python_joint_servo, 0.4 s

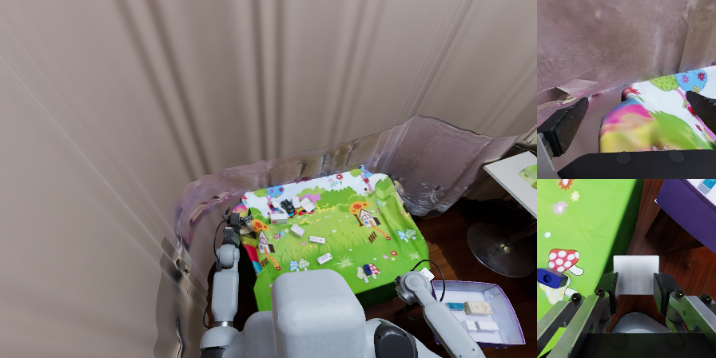R joints -129 35 78 131 130 -14 73, 227 -500 104, 18 -28 -94, -84 -54 0, 34. L joints 56 -81 -27 -96 -9 23 6, 664 204 158, 95 -14 -26, -14 -99 1, 100. Camera -63 73 1290, 62 -2 -78, -6 -100 -3
right.servo_j([-2.253, 0.606, 1.359, 2.291, 2.266, -0.242, 1.282])
right.gripper.move(0.034)
left.servo_j([0.979, -1.408, -0.470, -1.668, -0.158, 0.400, 0.102])
left.gripper.move(0.100)

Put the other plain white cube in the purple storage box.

right.servo_j([-2.306, 0.690, 1.527, 2.073, 2.366, -0.219, 1.283])
right.gripper.move(0.000)
